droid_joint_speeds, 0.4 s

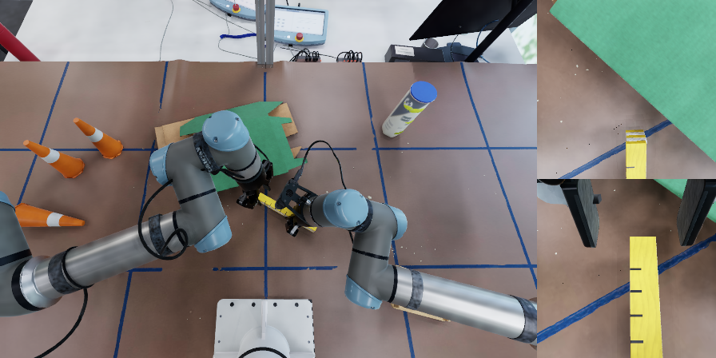R joints 20 -65 98 -62 98 19, 356 -86 25, 15 28 -95, 86 -50 -1, 23. L joints -31 -135 -89 -99 -121 -131, 400 0 100, -11 -21 -97, 85 -53 2, 49. Camera 188 -8 796, 35 -1 -94, -2 -100 1

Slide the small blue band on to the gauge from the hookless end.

[0.00, 0.00, 0.00, 0.00, 0.00, 0.00, 0.99, 0.23, 0.88, -0.77, -0.44, 0.54, 0.69, 0.38]
